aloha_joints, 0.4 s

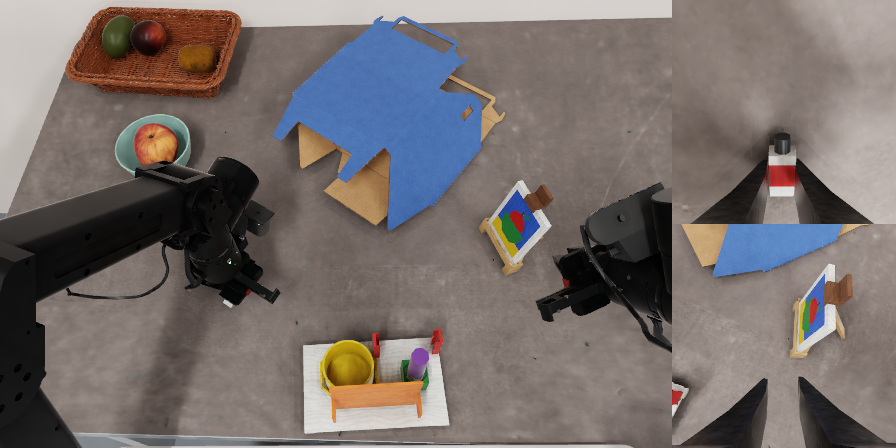R joints 18 51 50 -48 -4 -5, 248 -221 191, 59 25 -77, 39 -92 0, 17. L joints -22 105 65 -49 -1 11, 293 187 15, 0 1 -100, -55 -84 0, 14. Camera -1 1 710, 50 5 -87, 0 -100 -5
[-0.390, 1.839, 1.141, -0.848, -0.018, 0.194, 0.16, 0.306, 0.892, 0.872, -0.836, -0.065, -0.085, 0.19]

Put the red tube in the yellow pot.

[-0.463, 1.752, 1.236, -1.037, -0.003, 0.008, 0.00, 0.306, 0.892, 0.872, -0.836, -0.065, -0.085, 0.20]
